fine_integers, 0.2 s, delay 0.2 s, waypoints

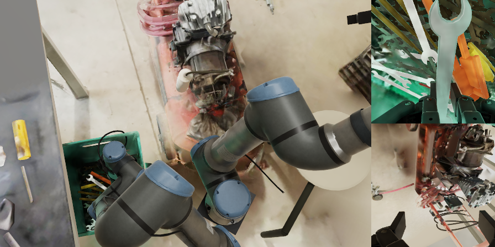R -50 -652 826, 61 1 -80, 55 72 42, 88. L 363 -9 143, -14 31 -94, -39 -89 -23, 19. Camera 80 4 1716, 13 -23 -97, -88 -48 0
-4957,-65227,82618,9417,23389,3266,8759,36285,-875,14261,-27935,5396,2924,1929

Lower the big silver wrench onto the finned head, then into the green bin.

-4876,-65183,82667,9429,23378,3297,8760,36201,-1012,13616,-27917,5291,2945,3
